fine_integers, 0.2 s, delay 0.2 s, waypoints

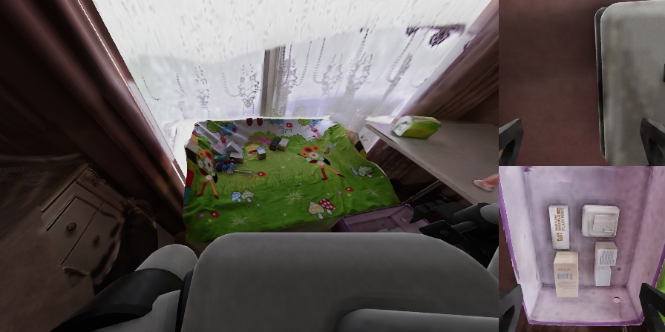R 181 -419 140, 0 0 -100, 98 22 0, 88. L 90 291 -298, 21 -1 -98, -6 -100 0, 89. Base. Camera 63 59 535, 69 0 -72, 0 -100 0
18071,-41925,13994,19618,24498,37,8831,8969,29108,-29793,31208,-909,3301,8944,0,0,0

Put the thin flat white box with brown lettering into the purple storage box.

done
